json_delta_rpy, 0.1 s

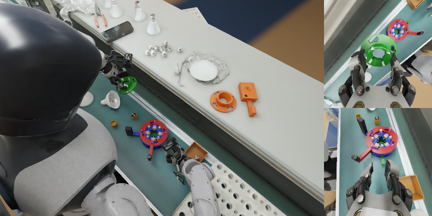R 320 -145 141, 15 81 -57, 98 -19 0, 34. L 376 205 332, 36 -37 -86, -70 -71 1, 66. Camera 64 -334 1065, 38 35 -85, 68 -74 0

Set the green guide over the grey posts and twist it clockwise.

{"left": {"position": {"x": -1.6, "y": -16.6, "z": -21.6}, "rotation": {"roll": 1.0, "pitch": 0.8, "yaw": 1.7}, "grip": 0.21}}
